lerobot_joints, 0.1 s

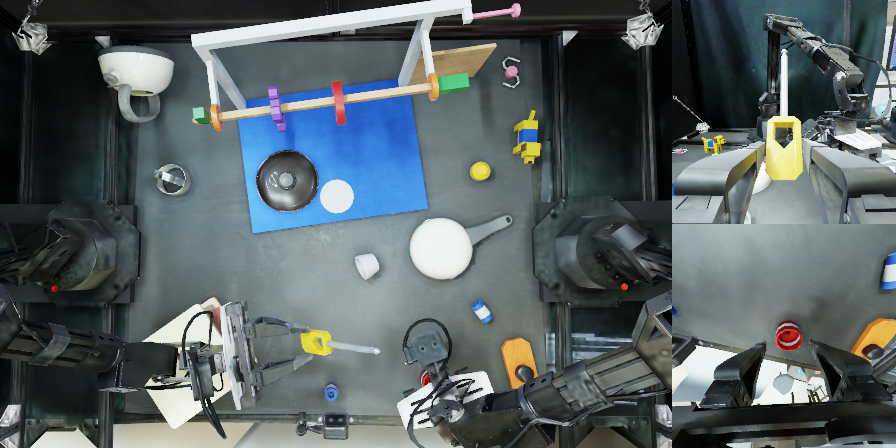R joints 38 13 22 0 53 110, -242 -179 42, -2 1 -100, 32 -95 -1, 63. L joints -38 10 48 132 77 -155, -132 43 204, 14 -98 16, -99 -15 -4, 31. Camera 3 -10 870, 6 1 -100, 0 -100 -1
{"right_j1.pos": 37.6, "right_j2.pos": 12.8, "right_j3.pos": 21.8, "right_j4.pos": 0.1, "right_j5.pos": 53.3, "right_j6.pos": 109.9, "right_grip.pos": 100, "left_j1.pos": -38.2, "left_j2.pos": 10.0, "left_j3.pos": 48.1, "left_j4.pos": 132.4, "left_j5.pos": 77.5, "left_j6.pos": -154.6, "left_grip.pos": 49}

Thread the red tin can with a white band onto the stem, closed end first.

{"right_j1.pos": 37.6, "right_j2.pos": 15.9, "right_j3.pos": 23.1, "right_j4.pos": 0.4, "right_j5.pos": 50.4, "right_j6.pos": 109.7, "right_grip.pos": 100, "left_j1.pos": -37.0, "left_j2.pos": 11.9, "left_j3.pos": 41.7, "left_j4.pos": 122.5, "left_j5.pos": 68.2, "left_j6.pos": -146.6, "left_grip.pos": 32}
